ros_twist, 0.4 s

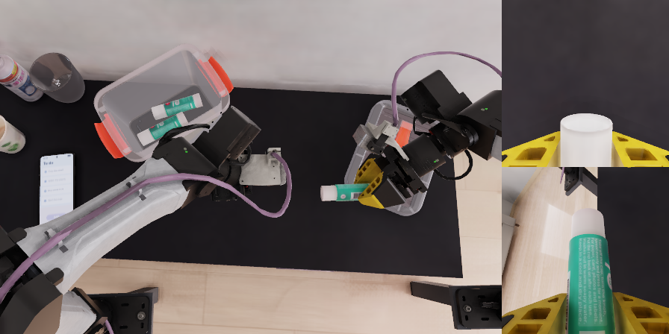R 209 -94 155, -45 77 -45, 70 0 -71, 29. L 263 109 73, 13 -36 -93, -99 -4 -12, 27. Camera 109 102 771, 23 -1 -97, -2 -100 0

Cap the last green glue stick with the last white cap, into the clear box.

right_twist: {linear: {x: 0.057, y: 0.121, z: 0.000}, angular: {x: 0.02, y: -0.02, z: -0.02}}
right_gripper: {position: 0.000}
left_twist: {linear: {x: -0.044, y: -0.003, z: 0.094}, angular: {x: 0.02, y: -0.17, z: -0.09}}
left_gripper: {position: 0.000}
